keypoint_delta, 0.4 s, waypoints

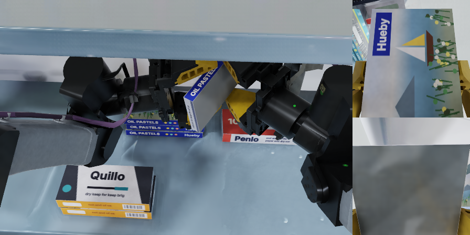R 82 358 441, -67 -3 74, 17 97 19, 84. L 54 365 425, 99 -17 1, -17 -97 -19, 92. Camera 558, 0 72 70, 100 0 0

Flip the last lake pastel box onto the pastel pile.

R500499500508539508495460493 L499501500507538507494461493
